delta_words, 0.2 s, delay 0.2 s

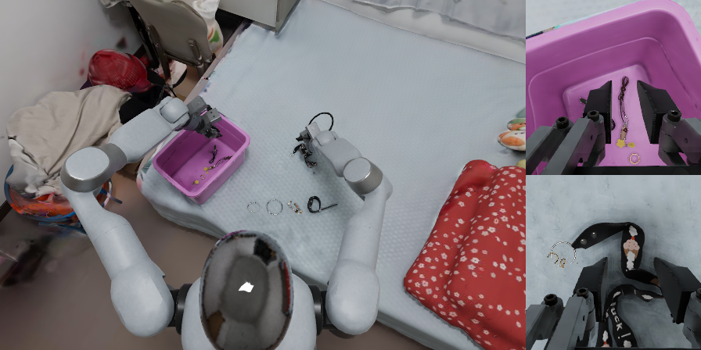R 227 1305 743, -11 90 42, 88 -10 46, 40. L -152 1100 695, 42 86 28, 53 2 -85, 24. Camera 1337, 2 91 42, 100 -2 0

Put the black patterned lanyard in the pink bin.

R down 13 away 6 tipaway 0 close 1 L right 0 open 1
